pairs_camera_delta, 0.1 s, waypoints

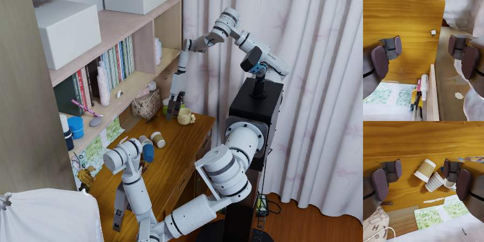R -56 -28 2130, -19 93 32, -37 23 -90, 96. L -254 427 1517, -19 75 64, -35 56 -75, 102. Base. Camera 1369, 0 -83 -56

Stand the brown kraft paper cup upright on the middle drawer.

R: position x=-43 y=+25 z=+19 rotation rx=-4.9 ry=+16.7 rz=+9.4 grip=-7 | L: position x=+0 y=+0 z=+0 | base forward=+0 left=+0 turn_left=+0.0
